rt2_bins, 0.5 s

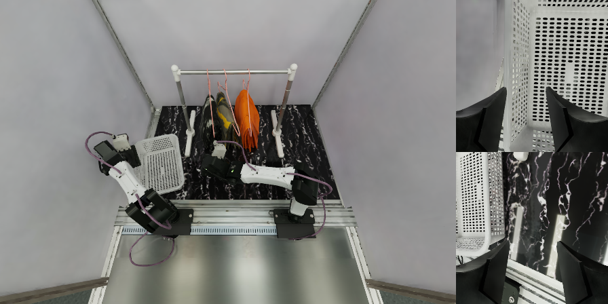R 200 129 169, 64 47 -61, 21 -86 -46, 56. L 227 498 186, 64 23 -73, 29 -96 -4, 45. Camera -171 7 963, 50 2 -86, 1 -100 -2

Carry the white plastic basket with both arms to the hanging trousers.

0 136 169 110 136 140 138 88 128 136 113 132 145 128 123
